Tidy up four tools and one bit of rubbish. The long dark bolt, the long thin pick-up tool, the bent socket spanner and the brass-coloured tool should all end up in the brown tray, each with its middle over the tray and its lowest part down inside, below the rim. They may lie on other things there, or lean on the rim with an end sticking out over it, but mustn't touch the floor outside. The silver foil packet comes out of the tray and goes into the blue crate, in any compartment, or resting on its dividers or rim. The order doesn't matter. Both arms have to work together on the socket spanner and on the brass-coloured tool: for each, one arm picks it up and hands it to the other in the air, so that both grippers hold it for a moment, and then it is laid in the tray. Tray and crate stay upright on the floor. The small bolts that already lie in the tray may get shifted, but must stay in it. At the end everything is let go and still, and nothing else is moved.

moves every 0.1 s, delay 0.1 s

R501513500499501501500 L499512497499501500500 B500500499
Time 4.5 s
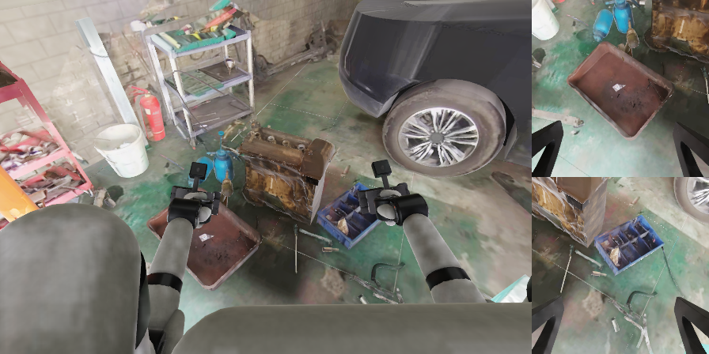C545 R584656385513567573598478503089e573602269 L445656386488566574598521497089e453604269

R503526499497502502500 L498528492
R502535498496503502500 L497537489497502500500
R501535500497503502500 L498538489497503500500
R502531502498503502500 L499535489497503500500
R502529502498503502500 L500533491498503500500
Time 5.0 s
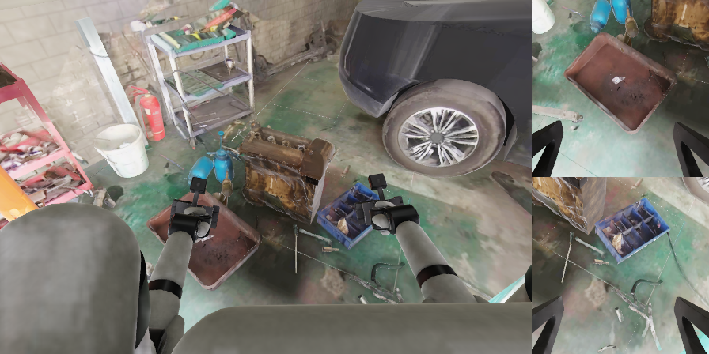C545 R585674383514572568598480501089e570600276 L442672382489569572597523494089e454603270

R501531503497503503500 L500532493498503500500
R500530502497502503500 L500532492498503499500
R499528504498502503500 L498532492498503499500
R497527505498502503500 L498533493498503500500
R494519508 L499524496
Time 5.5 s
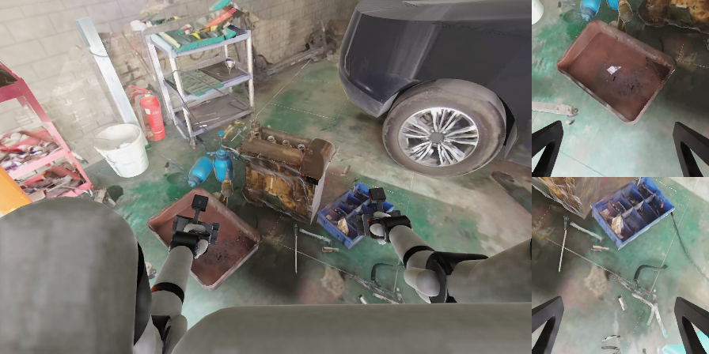C545 R591687387514577562598482499089e568592294 L443683381490570570597523491089e458602275

R490523504500501503500e486520507 L500527493498502500500
R492519502e489518503 L500520493
R494525498499501503500 L500530490497502499500
R496521500498500502500 L501523492
R499528497497501502500 L500532489497502499500
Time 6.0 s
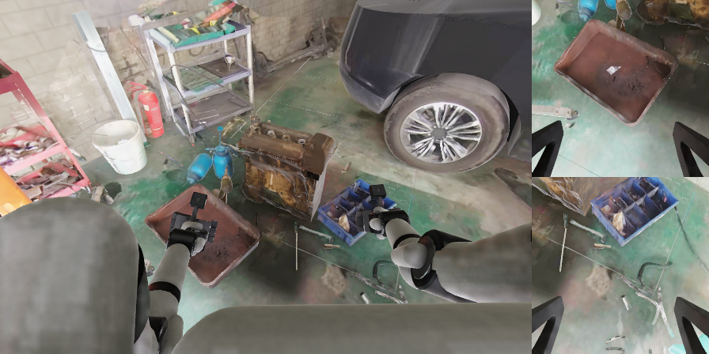C545 R593689383513578561599485498089e568592293 L444684375491571570597524489089e460605268

R499522500498502501500 L501525490
R499526499498502502500 L502530489497502500500
R498521500498502502500 L502523491
R500525497498502502500 L501532488497502499500
R499521500 L501526490
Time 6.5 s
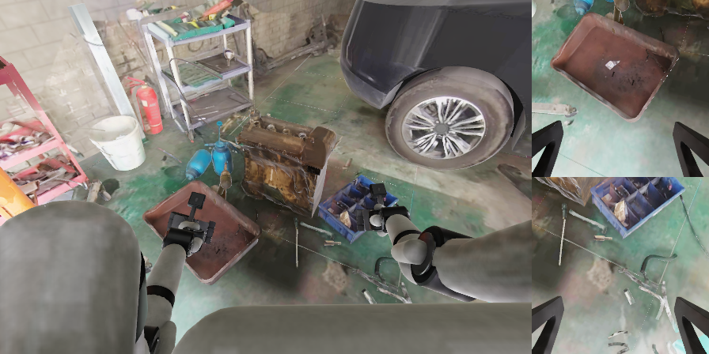C545 R591687385514580558599485497089e565590296 L441682376492572569596525486089e455605268

R499527497498502502500 L501533488497502499500
R499523499497502502500 L502526490
R499527498497502503500 L502531488497502499500
R498521500498502502500 L502524490
R498527496499502503500 L501532488497502499500
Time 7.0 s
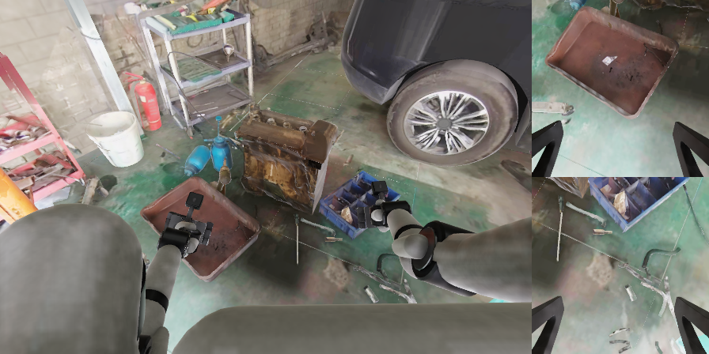C544 R592682387515583554599486494089e564584300 L440676379494573568595525482089e451601270

R498522499498502502500 L503526489
R499527497498503503500 L502533488497502499500
R499522500498503502500 L502526490
R498527498498502502500 L501531489497502499500
R497522498498502502500 L502523491
